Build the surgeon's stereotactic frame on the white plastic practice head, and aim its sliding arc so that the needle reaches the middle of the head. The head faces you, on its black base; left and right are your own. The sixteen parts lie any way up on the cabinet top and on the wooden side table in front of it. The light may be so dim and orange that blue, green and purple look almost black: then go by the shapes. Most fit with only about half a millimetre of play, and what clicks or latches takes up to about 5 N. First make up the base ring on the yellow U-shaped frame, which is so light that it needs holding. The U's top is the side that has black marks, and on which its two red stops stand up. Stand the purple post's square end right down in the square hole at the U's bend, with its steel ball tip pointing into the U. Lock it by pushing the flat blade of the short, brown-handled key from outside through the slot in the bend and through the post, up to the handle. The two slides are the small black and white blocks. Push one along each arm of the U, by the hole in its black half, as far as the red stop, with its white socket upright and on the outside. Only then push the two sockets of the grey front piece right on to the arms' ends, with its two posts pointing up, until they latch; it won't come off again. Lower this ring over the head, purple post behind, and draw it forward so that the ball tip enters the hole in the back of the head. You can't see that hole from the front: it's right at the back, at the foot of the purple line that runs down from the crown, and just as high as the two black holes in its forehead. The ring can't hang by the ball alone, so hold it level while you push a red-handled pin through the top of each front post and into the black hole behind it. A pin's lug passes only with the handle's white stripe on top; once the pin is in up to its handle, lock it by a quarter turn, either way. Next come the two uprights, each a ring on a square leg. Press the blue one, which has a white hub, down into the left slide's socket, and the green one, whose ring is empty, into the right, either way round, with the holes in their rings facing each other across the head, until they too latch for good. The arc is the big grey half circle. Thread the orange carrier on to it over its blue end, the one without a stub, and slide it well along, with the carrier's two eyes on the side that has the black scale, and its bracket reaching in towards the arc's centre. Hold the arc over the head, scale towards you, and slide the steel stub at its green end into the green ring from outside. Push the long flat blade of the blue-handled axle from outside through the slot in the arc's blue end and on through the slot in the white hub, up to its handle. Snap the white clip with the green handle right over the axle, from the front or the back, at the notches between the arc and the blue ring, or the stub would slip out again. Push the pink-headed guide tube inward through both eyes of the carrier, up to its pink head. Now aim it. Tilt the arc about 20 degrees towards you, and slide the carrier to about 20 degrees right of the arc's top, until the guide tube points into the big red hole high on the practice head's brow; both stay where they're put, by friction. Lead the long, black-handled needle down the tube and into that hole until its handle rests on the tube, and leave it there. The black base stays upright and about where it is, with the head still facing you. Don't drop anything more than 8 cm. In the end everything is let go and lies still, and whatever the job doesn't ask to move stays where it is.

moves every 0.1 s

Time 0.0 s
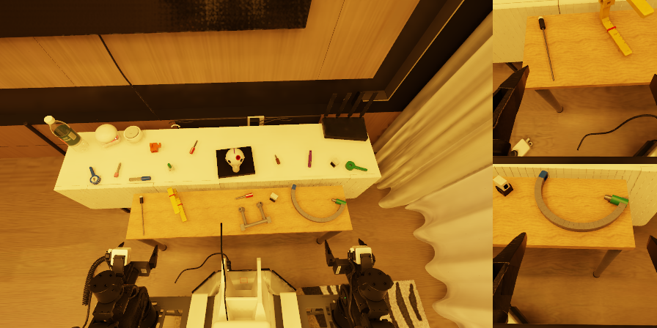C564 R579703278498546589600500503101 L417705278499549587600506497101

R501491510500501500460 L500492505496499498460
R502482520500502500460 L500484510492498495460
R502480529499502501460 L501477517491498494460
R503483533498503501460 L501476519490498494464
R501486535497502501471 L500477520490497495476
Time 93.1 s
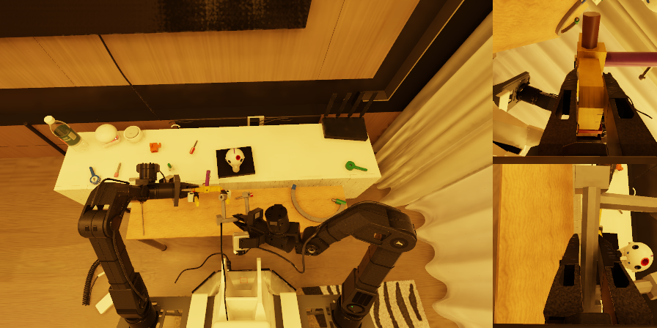C564 R492693296425547546504433574013 L459715328592536517515429569018

R474490503505502508490
R470493511505504509490
R470495513504505509490
R479503514503503505490
R488507515502501502490
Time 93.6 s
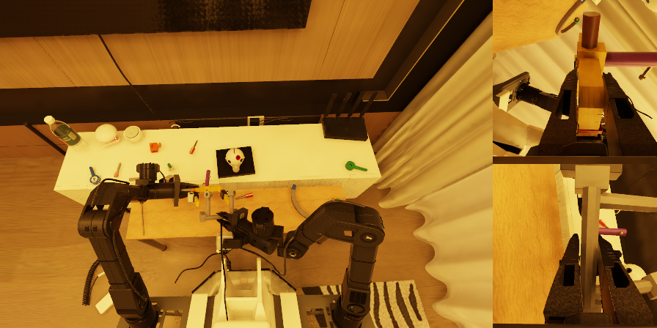C564 R480693298422536550513430571013 L459715328592536517515429569018

R493506517
R496503516502503502490
R497500514502503502490
R498500511
R498498511
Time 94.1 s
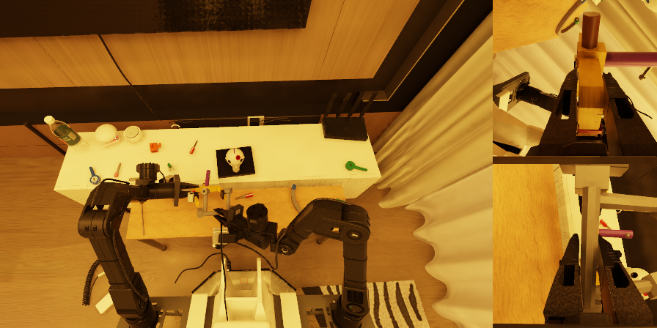C564 R477697303422536551514430570013 L459715328592536517515429569018

R500495509
R500495509
R500496510
R500498511
R501496508
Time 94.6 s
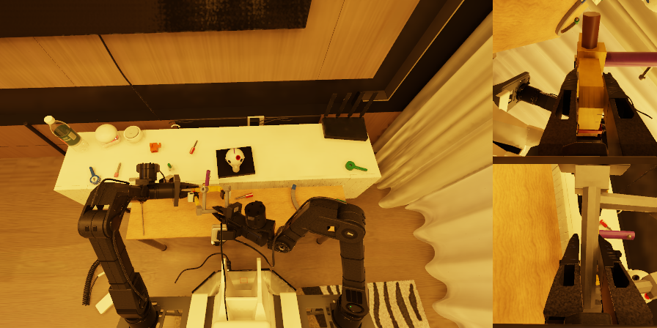C564 R476699305422536551514430570013 L459715328592536517515429569018

R502494506
R502492505
R502492505
R502492505
R502492505
R502493505
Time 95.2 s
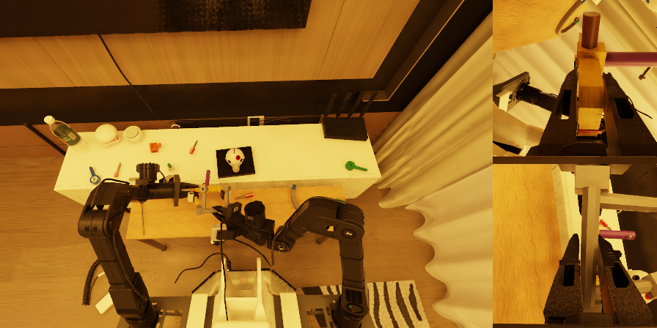C564 R476699305422536552514430570013 L459715328592536517515429569018

R502494504
R502495503
R501497501
hold
hold
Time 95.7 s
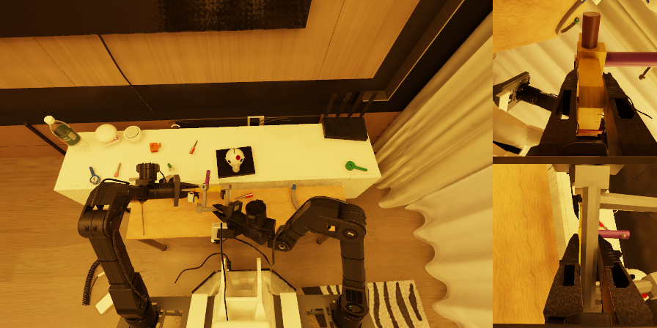C564 R476698306422535553515430569013 L459715328592536517515429569018

hold
R500499502500499501490
R500499504501499502490
R499501506
R499503505
R498504502
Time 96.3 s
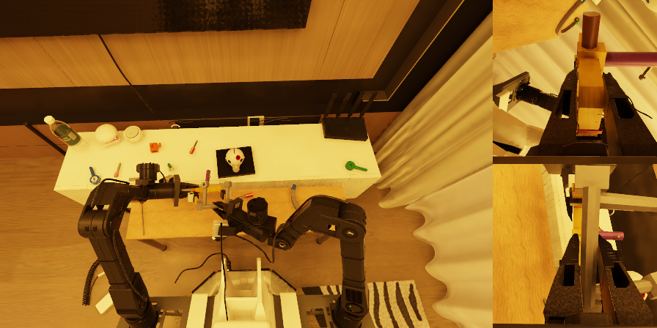C564 R476697308421532553517429568013 L459715328592536517515429569018

R498504500
R498504499
R499504499
R499503499
R499503499
R499503499
R499502499
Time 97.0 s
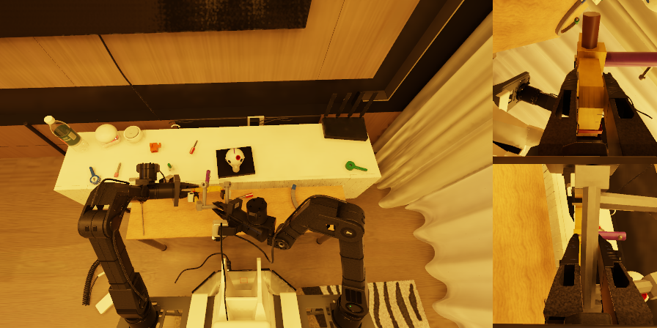C564 R476697308421533552517429569013 L459715328592536517515429569018

hold
hold
hold
R500501497
R500503495
R500503495
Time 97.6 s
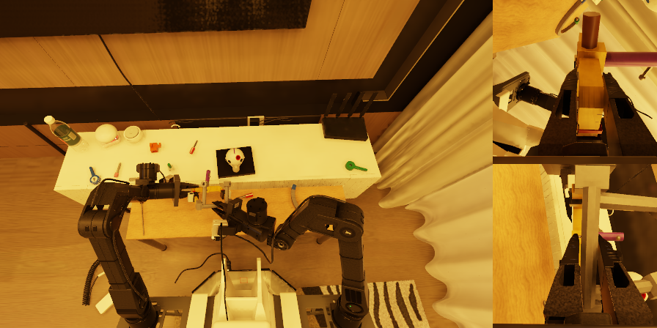C564 R476697308421531553518429568013 L459715328592536517515429569018

R500503496
R500502498
hold
R500501498
R500501498
R500501498
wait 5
R500499502
R500498504
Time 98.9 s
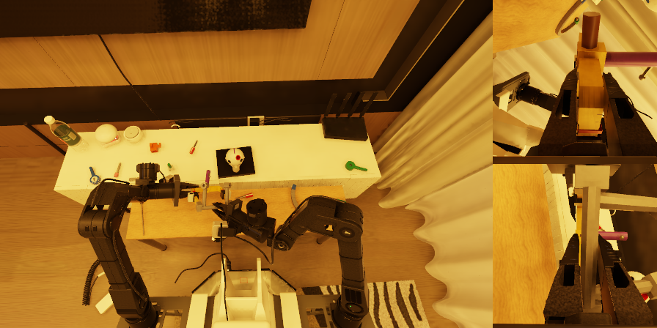C564 R476698308421532553517429569013 L459715328592536517515429569018

R500500504
R500502504
R499502504
R499502505
R499502506
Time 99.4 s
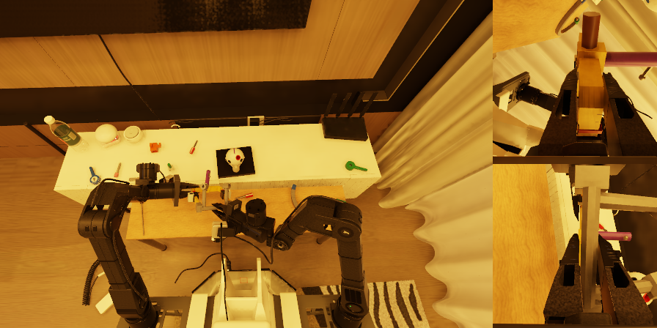C564 R475699308421533552516429569013 L459715328592536517515429569018

R499502506
R499501506
R500500505
R500500504
R500500504
R500500504
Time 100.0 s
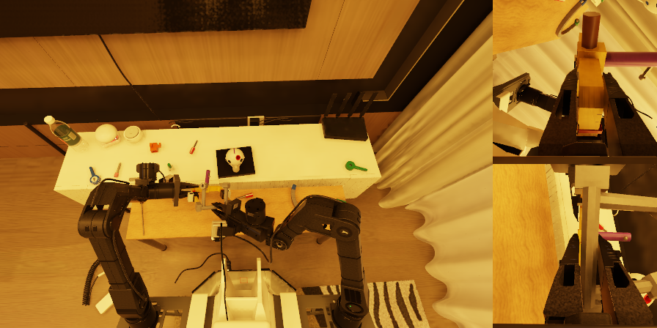C564 R475699308421533552516429569013 L459715328591537517515429569018

R500500504
R501501503
R501501503
R501501502
R501501502
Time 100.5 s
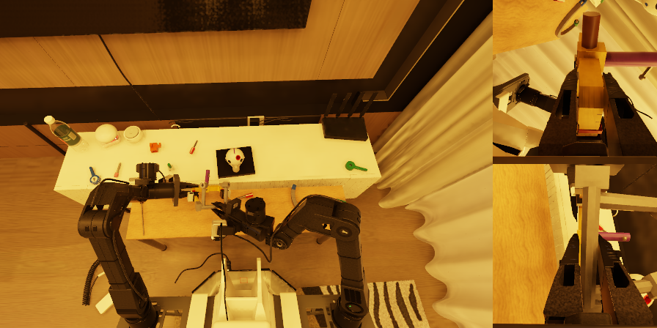C564 R475699309421532552516429569013 L458716329591537518515429569018

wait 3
R501498499
R502497496
R503495495
R503495493
R503494492
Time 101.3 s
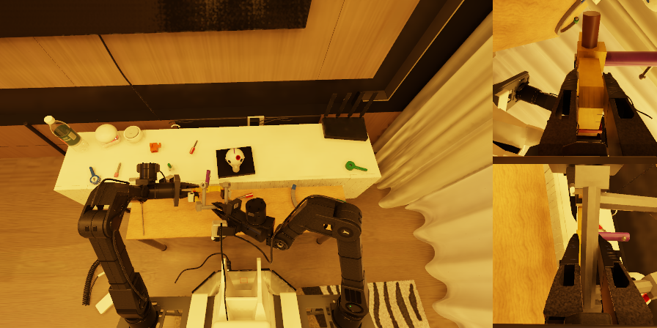C564 R475699308421532553517429569013 L459715328592536517515429569018

R503493491
R502495494 L498502501
R500497497 L497503502
R499498497 L497503503
R499498496 L497502503
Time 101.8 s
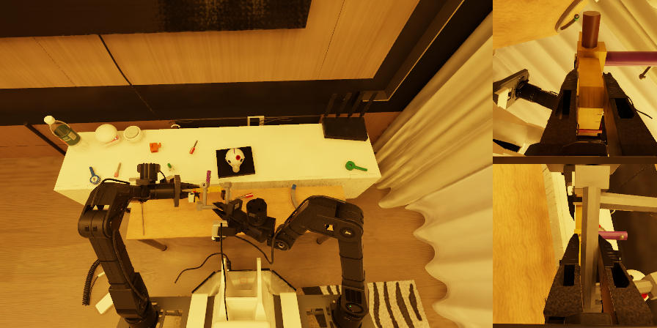C564 R476698308422533553517429568013 L459715328592535516515430569018

R500499495 L498502502
R500499495 L498501502
R500498496
R499498497
R500498498
R500498498
R500499499
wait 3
R500502499
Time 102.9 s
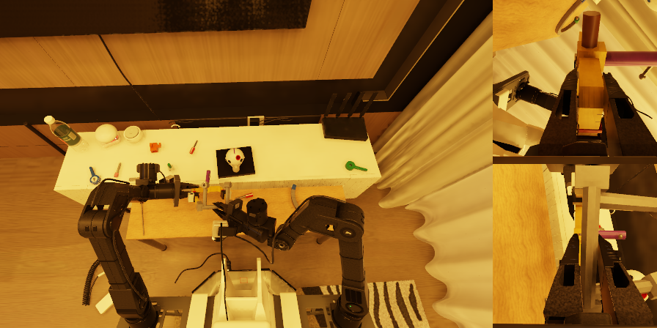C564 R476698308422532553517429568013 L459715328592536517515430569018

R500504499500499500490
R499504500
R500504501
R500503501
R500503501
R500502501
R500502501
R500502500
R500502501
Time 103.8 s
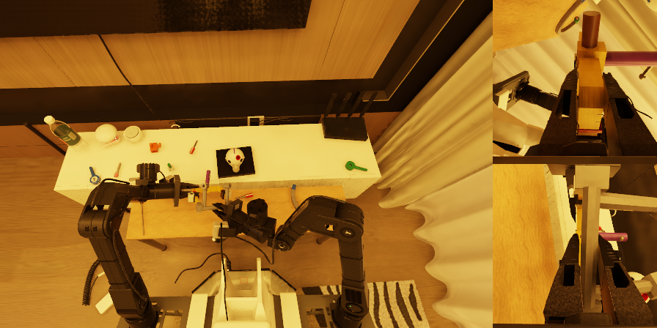C564 R476698307421532552517429569013 L459715328592536517515430569018

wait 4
R499499501
R499499501
R499500501
hold
R498501502
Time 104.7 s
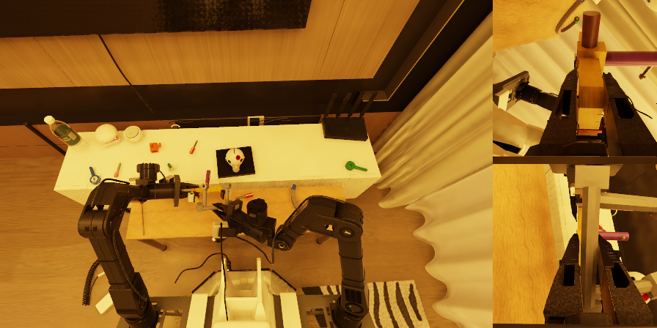C564 R476698307421532552516429569013 L459715328592536517515429569018

R498501502
R498502503
R498502503
R498503503
R498503503
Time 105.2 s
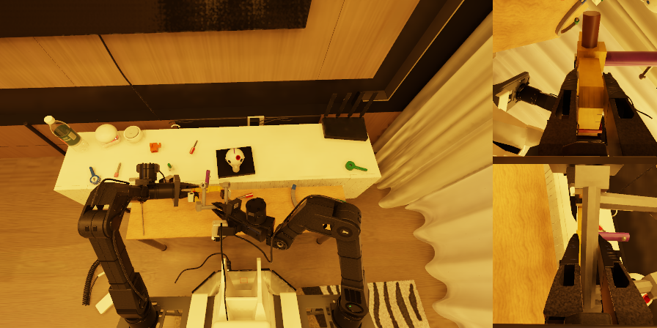C564 R475699308421532552516429569013 L459716328592536517515430569018

R499503502
R500502502
R500502501 L502499499
R500501501 L501499499
L501499499
L501499499
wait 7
R500499499
R501497497
R502496495
R503494494
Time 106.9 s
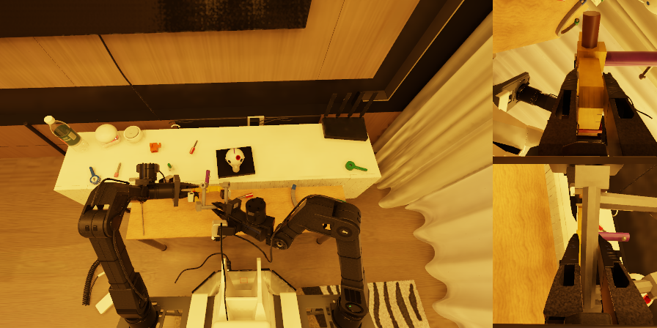C564 R475699308421532552516429569013 L459716328592536517515430569018

R504494493
R504494492
R502495495
R501497497 L498502501
R500498498 L498502501
R500498498 L498502501
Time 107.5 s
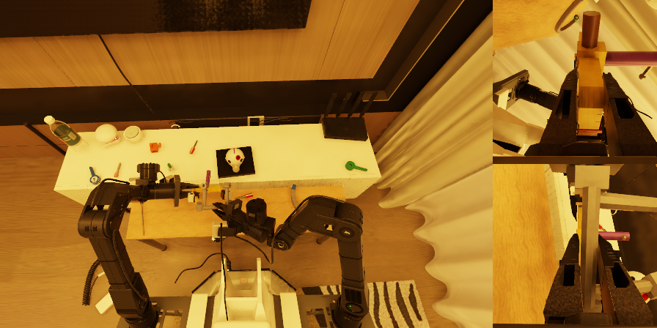C564 R476699308421533552516429569013 L459715328592535516515429569018

R501498497 L498502501
R501498497
R501498497
R501498497
R501498498
R500497499
R500497499
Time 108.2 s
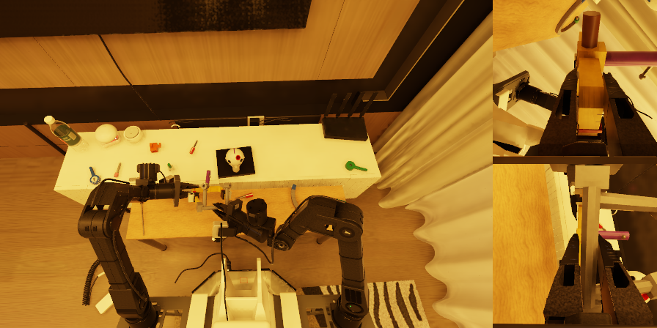C564 R476699308421533552516429569013 L459715328592536517515429569018

R500498499
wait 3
R500501500
R501503500499500501490
R501504500
R500504500
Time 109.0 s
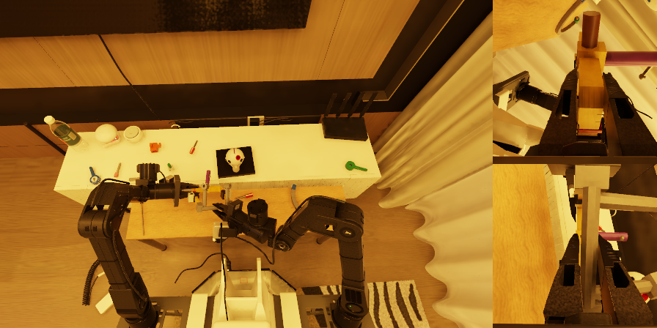C564 R476698307421532552517429569013 L459715328592536517515429569018

R500503500
R500503500
R500503501
R500503501
R500502500
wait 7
R501500501
R501499502
R501497503
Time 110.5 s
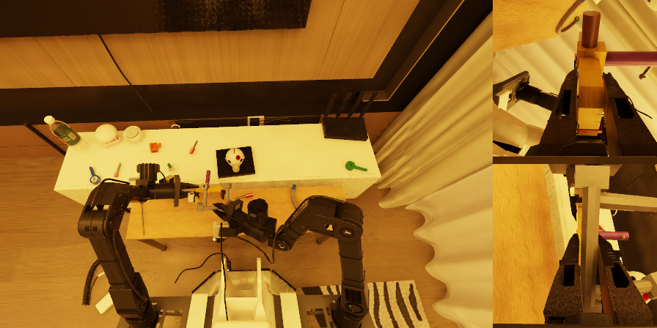C564 R476699307421532552517430569013 L459715328592536517515429569018

R500499503
R499501503
R499501504
R498500504
R498501504
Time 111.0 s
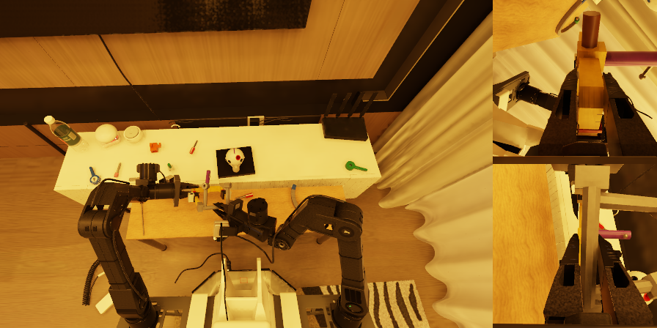C564 R476700308421533551516430569013 L459715328592536517515429569018

R498501504
R498501503
R499501503
R500500503
R500500503
R500500502
R500500502
R500500502
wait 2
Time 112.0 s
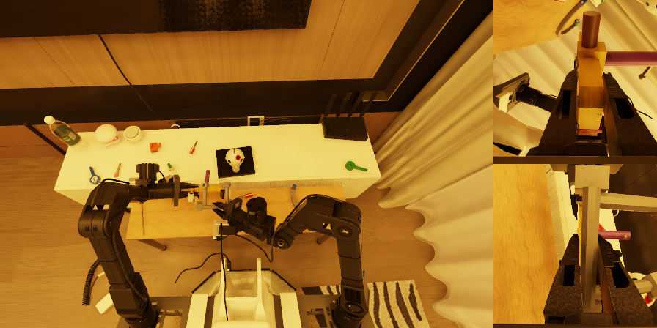C564 R475700309420532551516430569013 L458716328591537517515429569018

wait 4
R499501502
R499502503
R499503504 L501499499
R499503504500500501490 L501499500
R499503502
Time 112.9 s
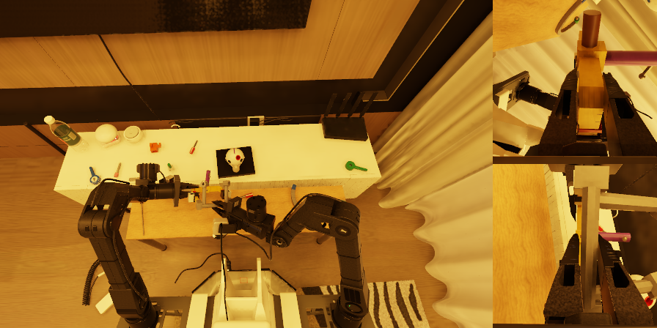C564 R475700310420531551516430569013 L459715328592536517515429569018

hold
L499500502
R500500499 L499500502
hold
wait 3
R500502501 L500500500
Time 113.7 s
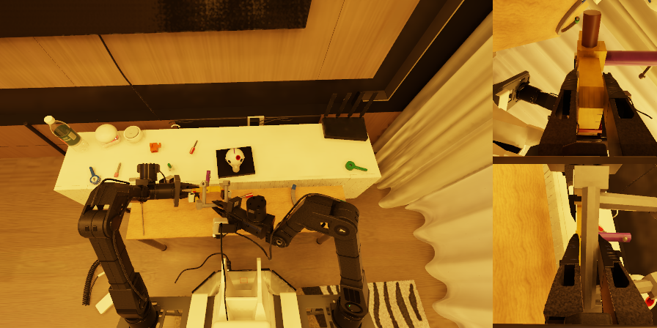C564 R475701310420531551517430569013 L459715328592536517515430569018

R499505504 L501499499500501500490
R499507505 L502497498
R499507506501501499490 L503496497500502498490
R500506505 L504495497500502497490
R501505504 L504496498500501497490
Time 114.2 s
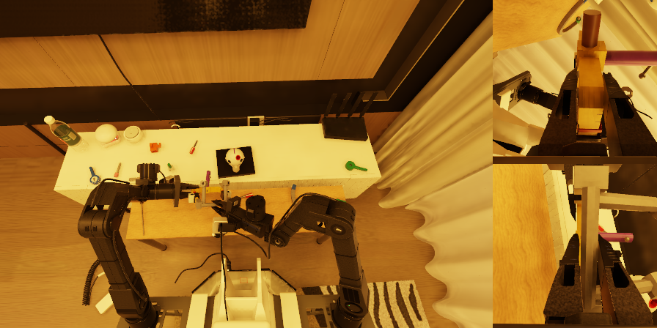C564 R474702311420530551518430569013 L459715328592536516516429569018

R501502502 L502498500500501499490
R500500500500500500490 L499500501500500500490
R499499499 L499501501
hold
hold
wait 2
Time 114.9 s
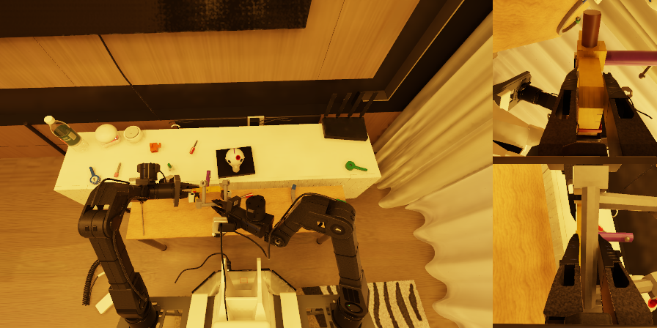C564 R474702312420530552518430569013 L459715328592536516516429569018

hold
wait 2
L500500500500500500514
L500500500500500500513
L499500500500499501510
L498502501
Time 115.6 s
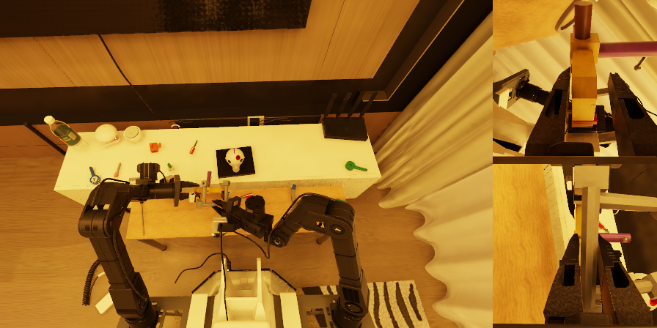C564 R474703312421531552518430569013 L459715328592535516515429569029

hold
hold
L494499499
L489497498
L482494497
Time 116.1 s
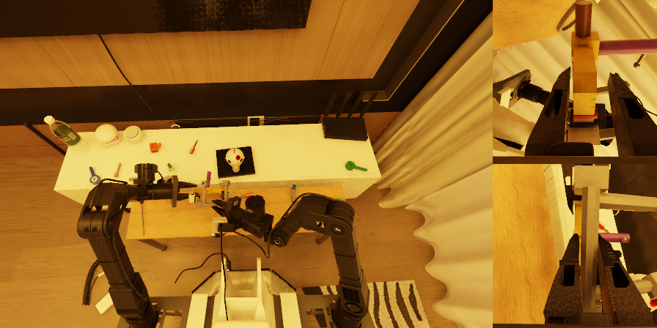C564 R474703312420531552517430569013 L457714327592536516516429569029

L478491498
L473493505501496502500
L470496513504493504500
R511489498502501496490 L481497521507490504500
R521480496505501493490 L493496526508488503500
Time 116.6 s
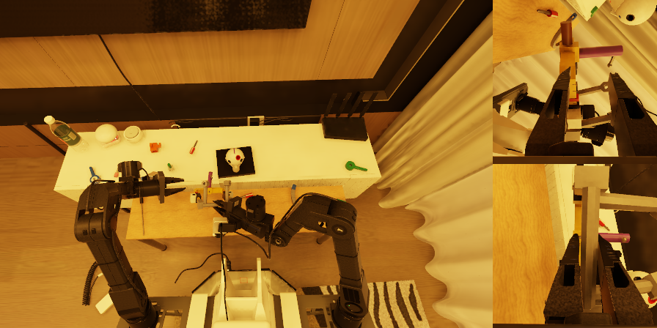C564 R477703311422534553514428568013 L445712333588539529511425565029

R509479507506501493490 L507496520508492501500
R493484517505501495490 L513498512505496499500
R487492519504501496490 L513500507503497499500
R487501515503501496490 L507502502
R489507511501500497490 L503503498
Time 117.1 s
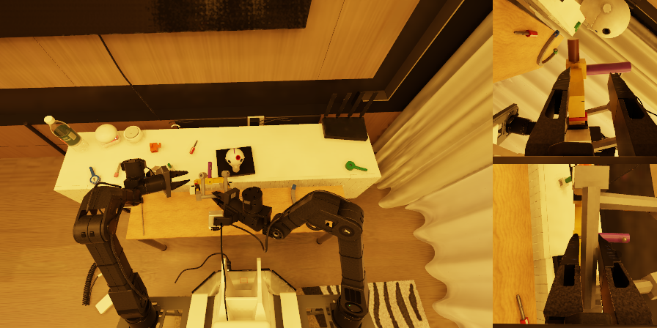C564 R474697317426536556510422562013 L449710339585536538507420560029

R490507508501500497490 L500503498
R492507507 L500502499
R493505507 L500502499
R494505506 L500503499
R495504506501500498490 L500502500
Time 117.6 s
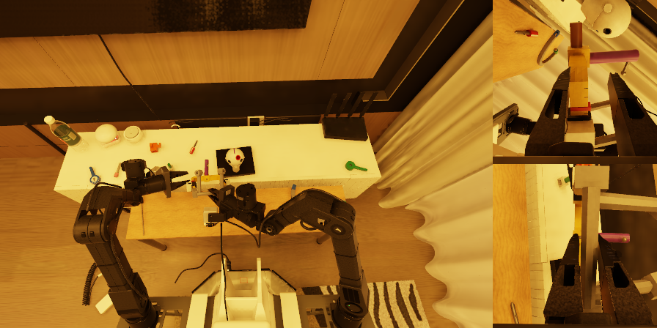C564 R471699321427537557508422562013 L449710339585536538507420560029

R494504505
R495504505
R497504503
R499503501
hold
